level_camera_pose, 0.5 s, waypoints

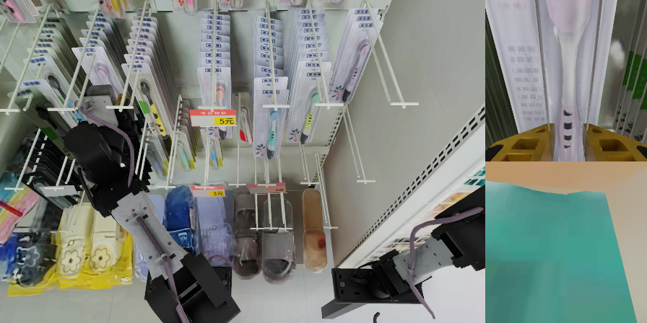R 594 582 412, 2 56 83, 100 2 -4, 94. L -281 561 472, -6 2 100, 100 0 6, 17. Camera 1371, -2 87 49, 100 2 0
R649646353502556583600502496094 L430640368494502600600500506017

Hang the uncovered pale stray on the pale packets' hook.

L434639361501502600600500499000
